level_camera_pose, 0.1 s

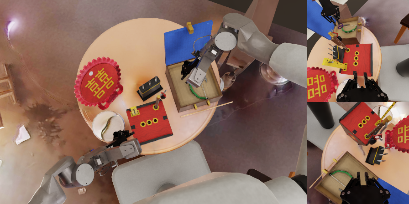R 123 992 330, -40 87 -27, -81 -20 55, 13. L -71 967 108, 55 70 45, 38 27 -88, 18. Camera 1176, 0 97 24, 100 0 0
R531748332460587473419480555013 L482742277555570545538527412018

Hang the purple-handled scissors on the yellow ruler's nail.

R531749335466592479413478544012 L482742277556570545538527411018
